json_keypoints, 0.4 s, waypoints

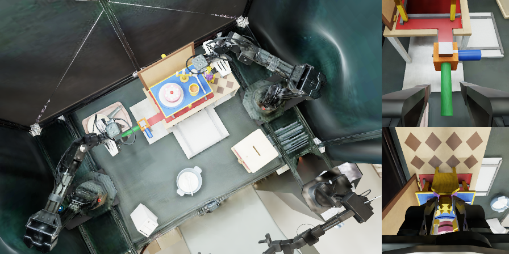R 200 -250 300, -1 34 -94, -100 -1 0, 24. L 150 170 245, 2 -70 -71, -100 -1 -1, 36. Camera -109 9 1459, 12 -7 -99, -48 -88 0
{"right": {"points": [201.3, -290.4, 412.9, 222.3, -249.6, 299.8, 178.5, -250.2, 300.0]}, "left": {"points": [147.8, 254.4, 330.7, 121.9, 170.0, 244.8, 177.4, 170.9, 245.2]}}

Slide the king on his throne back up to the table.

{"right": {"points": [200.4, -289.4, 409.0, 216.1, -248.2, 296.2, 183.5, -248.8, 296.1]}, "left": {"points": [147.7, 254.5, 330.5, 121.2, 170.2, 244.6, 177.7, 170.9, 244.9]}}
